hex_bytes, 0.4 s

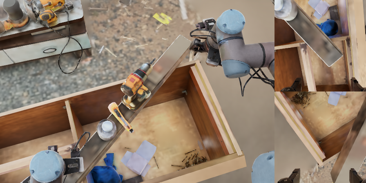R 273 1009 616, -2 98 22, -96 -8 28, 87. L -272 1014 174, -19 97 13, 13 16 -98, 87. Camera 1641, 0 91 42, 100 0 0

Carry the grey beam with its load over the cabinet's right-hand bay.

7988948DF82484B89E0158408068CD7AB8366C2012
